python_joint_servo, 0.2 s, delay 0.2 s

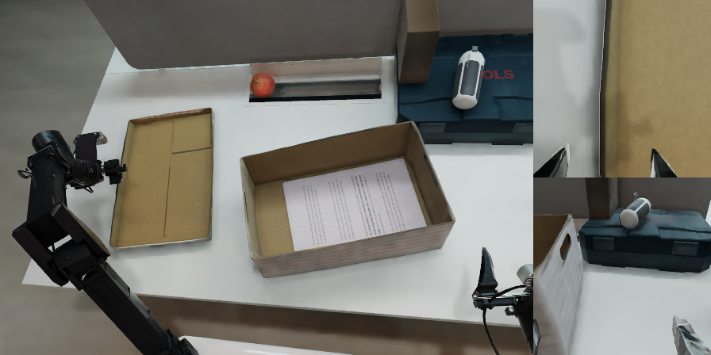R joints 3 2 1 -5 -5 0, 243 -274 156, 98 14 -13, 15 -99 0, 88. L joints 41 125 106 -47 14 28, 418 608 76, 41 6 -91, 17 -98 1, 51. Camera -4 -14 879, 46 22 -86, 12 -97 -19
right.servo_j([0.060, 0.030, 0.024, -0.087, -0.092, -0.007])
right.gripper.move(0.088)
left.servo_j([0.708, 2.178, 1.842, -0.828, 0.242, 0.492])
left.gripper.move(0.051)

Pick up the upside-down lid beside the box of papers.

left.servo_j([0.705, 2.214, 1.892, -0.860, 0.222, 0.487])
left.gripper.move(0.050)
